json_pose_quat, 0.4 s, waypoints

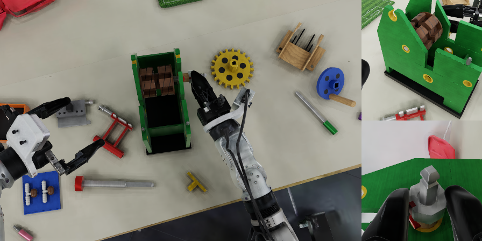R 403 -68 120, 98 20 3, 3 -1 -100, 25. L 341 151 229, 39 -86 -32, -91 -41 0, 81. Camera 149 32 835, 24 -7 -97, -27 -96 0
{"right": {"position": [0.403, -0.068, 0.120], "rotation": [0.553, -0.544, 0.436, -0.456], "gripper": 0.025}, "left": {"position": [0.341, 0.151, 0.229], "rotation": [0.314, 0.684, -0.441, 0.490], "gripper": 0.081}}

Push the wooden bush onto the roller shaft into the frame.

{"right": {"position": [0.403, -0.071, 0.120], "rotation": [0.550, -0.538, 0.441, -0.462], "gripper": 0.000}, "left": {"rotation": [0.313, 0.684, -0.441, 0.490], "gripper": 0.082}}
